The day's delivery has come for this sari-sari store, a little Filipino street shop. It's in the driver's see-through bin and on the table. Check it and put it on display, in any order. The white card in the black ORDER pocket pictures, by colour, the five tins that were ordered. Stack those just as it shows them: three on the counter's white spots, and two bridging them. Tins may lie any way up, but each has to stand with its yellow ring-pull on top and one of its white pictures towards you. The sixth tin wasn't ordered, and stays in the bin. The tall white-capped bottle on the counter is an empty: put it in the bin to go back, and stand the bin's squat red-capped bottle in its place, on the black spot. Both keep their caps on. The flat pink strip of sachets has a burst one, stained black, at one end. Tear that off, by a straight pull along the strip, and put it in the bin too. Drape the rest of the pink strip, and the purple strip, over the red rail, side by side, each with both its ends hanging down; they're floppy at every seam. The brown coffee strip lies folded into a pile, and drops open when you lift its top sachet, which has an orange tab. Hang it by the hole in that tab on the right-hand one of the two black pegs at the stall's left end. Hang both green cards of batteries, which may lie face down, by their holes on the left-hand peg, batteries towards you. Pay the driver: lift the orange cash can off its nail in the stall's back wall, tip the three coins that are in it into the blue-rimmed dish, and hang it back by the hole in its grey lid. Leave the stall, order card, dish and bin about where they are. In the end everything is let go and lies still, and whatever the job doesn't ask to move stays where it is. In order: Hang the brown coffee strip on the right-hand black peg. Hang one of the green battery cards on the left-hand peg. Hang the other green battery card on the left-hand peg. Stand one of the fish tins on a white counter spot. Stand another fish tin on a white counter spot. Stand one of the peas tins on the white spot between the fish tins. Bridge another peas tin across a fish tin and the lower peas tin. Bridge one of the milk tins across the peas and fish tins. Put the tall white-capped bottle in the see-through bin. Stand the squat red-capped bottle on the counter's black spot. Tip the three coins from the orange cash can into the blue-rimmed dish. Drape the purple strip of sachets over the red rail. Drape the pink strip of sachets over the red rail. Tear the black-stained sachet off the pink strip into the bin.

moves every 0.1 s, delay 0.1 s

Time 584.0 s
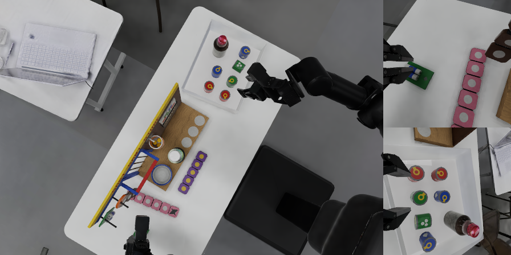C583 R550751323452581532556501583054e654709292 L445761168471596501596529493011e523679119

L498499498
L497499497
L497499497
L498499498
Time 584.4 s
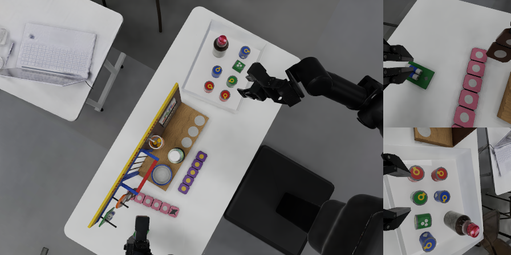C583 R550751323452581532556501583054e654709292 L445762167471596501596529493011e523679119

hold
hold
L499499499498502499519
L500500498496503499519
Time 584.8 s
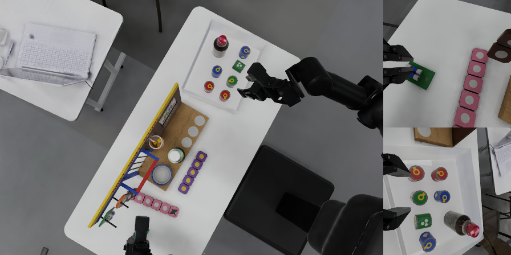C583 R550751323452581532556501583054e654709292 L445761167472596500596528492016e522679120

L500502498492507497529
L501504498488511494519
L499504496484514493511
L499505495481516493500
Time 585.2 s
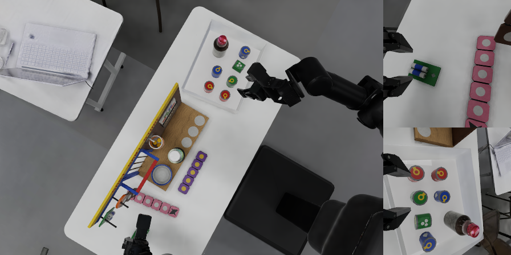C583 R550751323452581532556501583054e654709292 L445763164478597487595518474044e520678125

L499504496482514493500
L499503497485512494500
L498501498491508497500
L500501499495505498500
